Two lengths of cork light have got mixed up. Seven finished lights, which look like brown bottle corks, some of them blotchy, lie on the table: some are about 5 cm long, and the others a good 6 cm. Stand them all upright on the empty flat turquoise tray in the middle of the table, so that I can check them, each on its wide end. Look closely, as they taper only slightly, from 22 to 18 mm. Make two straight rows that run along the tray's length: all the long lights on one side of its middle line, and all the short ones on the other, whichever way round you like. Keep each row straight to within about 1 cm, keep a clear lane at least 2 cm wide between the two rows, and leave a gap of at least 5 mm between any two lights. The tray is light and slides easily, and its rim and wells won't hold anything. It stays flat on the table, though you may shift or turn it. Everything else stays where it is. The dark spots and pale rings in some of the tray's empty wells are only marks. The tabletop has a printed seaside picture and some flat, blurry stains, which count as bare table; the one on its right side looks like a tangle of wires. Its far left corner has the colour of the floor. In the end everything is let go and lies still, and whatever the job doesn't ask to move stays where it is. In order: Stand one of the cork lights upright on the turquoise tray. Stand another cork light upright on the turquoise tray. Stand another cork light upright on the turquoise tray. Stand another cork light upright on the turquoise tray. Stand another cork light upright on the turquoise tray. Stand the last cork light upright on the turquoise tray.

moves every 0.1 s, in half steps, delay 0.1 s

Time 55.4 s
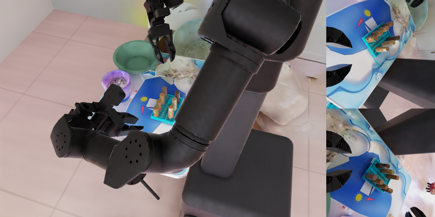C551 R502700465527568432407500464034e557618516 L477701387563569537551499414034e496625317

hold
hold
hold
hold
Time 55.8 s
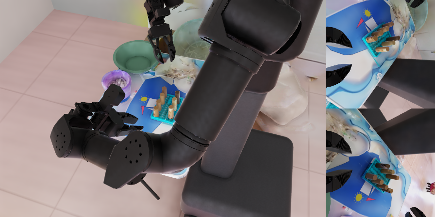C551 R502700465527568432407500464034e557618516 L477701387563569537551499414034e496625317

hold
hold
hold
hold
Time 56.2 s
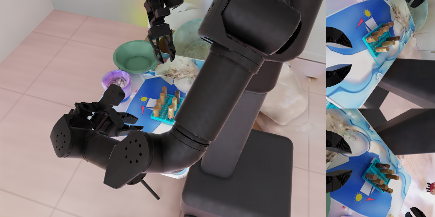C551 R502700465527568432407500464034e557618516 L477701387563569537551499414034e496625317

done
